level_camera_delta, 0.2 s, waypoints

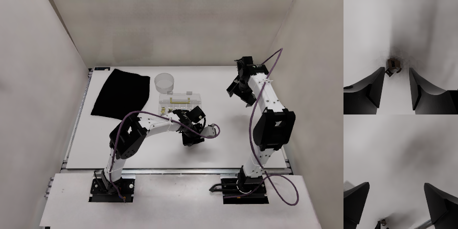R 339 788 571, 29 91 29, 71 -1 -70, 86. L 91 921 409, 40 92 3, 4 2 -100, 40. Camera 954, -1 85 52, 100 1 0

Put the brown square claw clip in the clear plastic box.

R500500500500501500499 L498528497498501503501
